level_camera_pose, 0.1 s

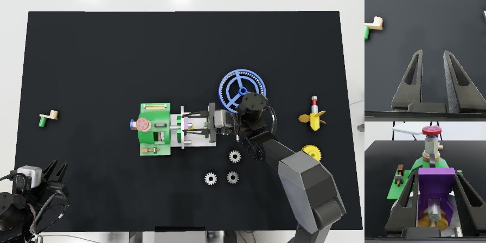R 8 662 85, -100 0 -2, -2 0 100, 34. L -337 663 -28, 12 61 78, 99 0 -16, 21. Camera 853, 0 99 14, 100 0 0
R502666271400500498498500600034 L416666243512561578599500484021

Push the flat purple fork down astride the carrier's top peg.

R502667271400500499499500600000 L416666243513561578599500484021
